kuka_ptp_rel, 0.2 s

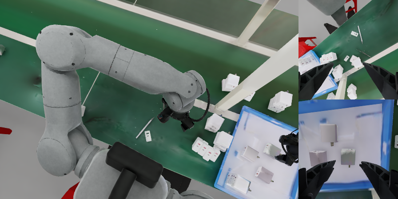R joints -144 30 103 -67 36 -11 59, 395 -530 96, 0 3 -100, 100 -9 -1, 70. L joints -39 -72 19 -110 -22 -37 -67, 272 -45 263, -4 -7 -100, 49 87 -9, 78. Camera 79 -28 1014, 26 14 -95, 46 -89 0

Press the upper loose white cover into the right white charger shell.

R: PTP_REL {A1 3.06, A2 -0.26, A3 -0.73, A4 -0.65, A5 -0.30, A6 0.29, A7 2.00}
R: GRIP(71.1)
L: GRIP(78.8)
